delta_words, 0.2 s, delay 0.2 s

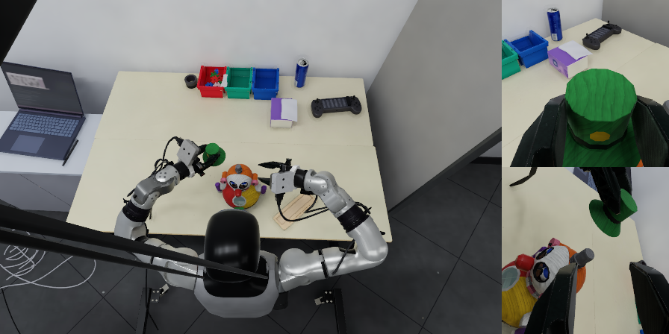R 16 729 368, -88 33 35, 5 -66 75, 35. L -132 757 453, 68 25 69, 70 2 -71, 40. Camera 1058, -2 88 47, 100 2 0

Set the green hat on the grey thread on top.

R down 3 away 16 tipnear 12 cw 6 tipright 2 open 1 L right 43 up 18 near 19 tipnear 2 cw 12 tipright 1 close 40
